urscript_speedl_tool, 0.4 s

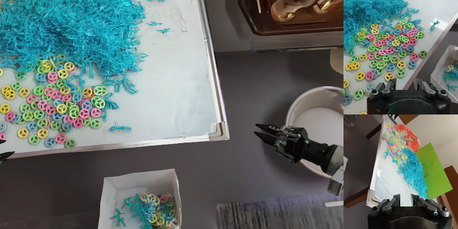R 218 1004 317, -80 34 49, 1 -81 58, 23. L -426 1050 285, 38 82 42, 66 7 -74, 38. Camera 1158, 0 94 34, 100 0 0

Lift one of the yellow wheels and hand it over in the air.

speedl(in_tool([0.007, -0.005, 0.056, 0.05, 0.09, -0.26]), a=5) # right
rq_move(200) # right
speedl(in_tool([-0.002, -0.021, 0.028, -0.09, -0.06, 0.10]), a=5) # left
rq_move(165) # left
